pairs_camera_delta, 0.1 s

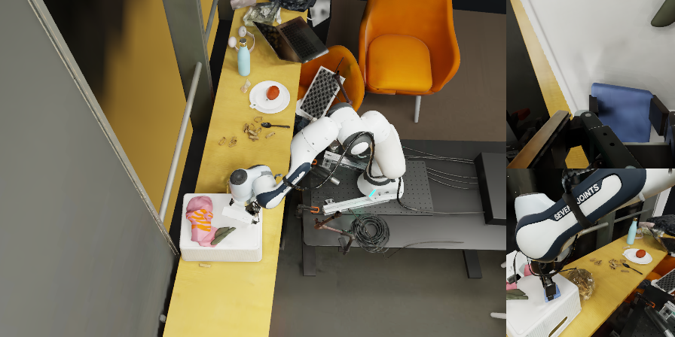R -30 208 2022, 7 52 85, -93 -28 25, 49. Camera 2082, -1 -45 -89

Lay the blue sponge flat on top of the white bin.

position x=-6 y=+9 z=+1 rotation rx=+0.9 ry=-1.2 rz=+0.6 grip=-40
